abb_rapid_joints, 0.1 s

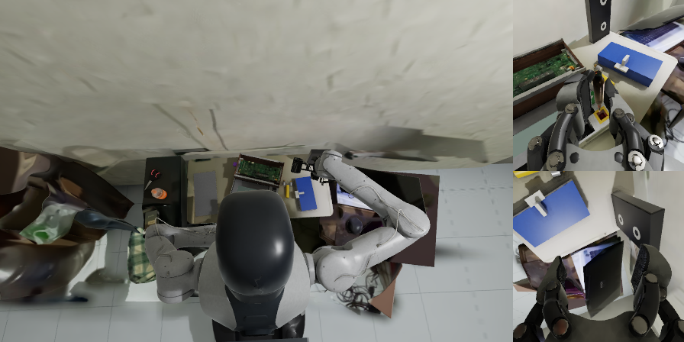R joints 20 -22 -21 -113 -22 -24 68, 420 -302 191, 26 1 -97, 93 -28 25, 84. L joints 52 -57 7 -109 52 39 10, 287 -82 115, 65 -73 -20, -75 -66 -2, 10. Camera 70 -22 1280, 31 0 -95, -5 -100 -2
T_ROB_R: MoveAbsJ [20.4,-21.8,-20.7,-112.5,-22.3,-24.2,67.5], vmax, fine, tool0;
T_ROB_R: g_MoveTo 84.1;
T_ROB_L: MoveAbsJ [51.8,-56.6,7.4,-108.9,51.8,38.8,9.7], vmax, fine, tool0;
T_ROB_L: g_MoveTo 10.5;

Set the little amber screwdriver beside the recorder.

T_ROB_R: g_MoveTo 85.1;
T_ROB_L: MoveAbsJ [55.1,-57.9,4.8,-106.7,53.8,37.5,10.6], vmax, fine, tool0;
T_ROB_L: g_MoveTo 0.0;
